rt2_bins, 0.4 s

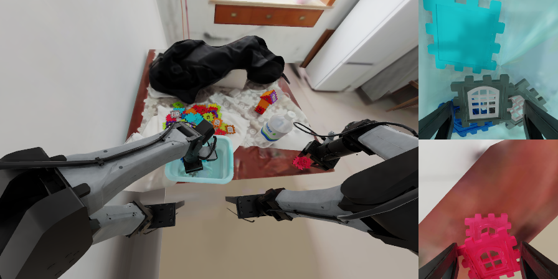R 163 -463 48, 1 -7 -100, -79 -62 4, 57. L 196 46 28, -1 2 -100, -99 -17 1, 66. Camera 61 4 552, 41 -7 -91, -9 -100 4

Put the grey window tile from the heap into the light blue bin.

0 128 128 128 128 128 128 119 128 128 128 129 129 129 85
